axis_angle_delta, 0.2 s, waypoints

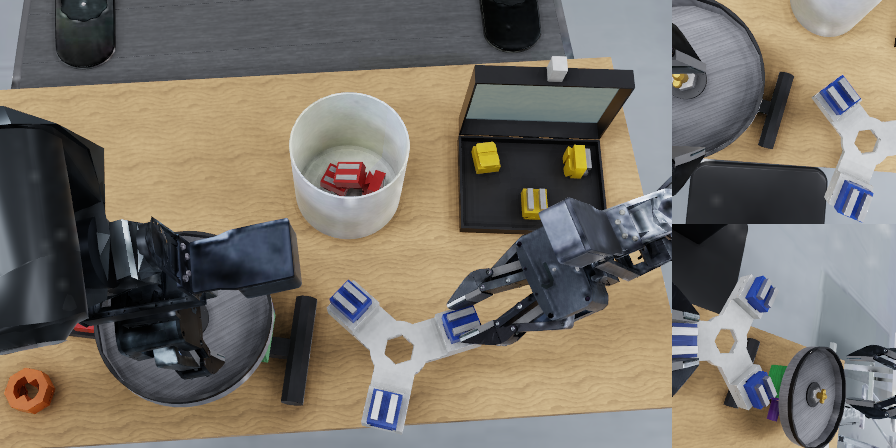R 322 -159 161, -20 78 -60, 97 24 -2, 28. L 323 93 190, 5 -23 -97, -100 -8 -3, 57. Camera 121 -14 895, 39 -3 -92, -7 -100 0

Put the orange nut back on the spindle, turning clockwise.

right position: 0.8 2.7 2.9; rotation: 0.62 -0.37 0.69 1.6; gripper: 0.0
left position: 0.0 2.9 0.2; rotation: -0.07 -0.07 1.00 6.7; gripper: 5.8
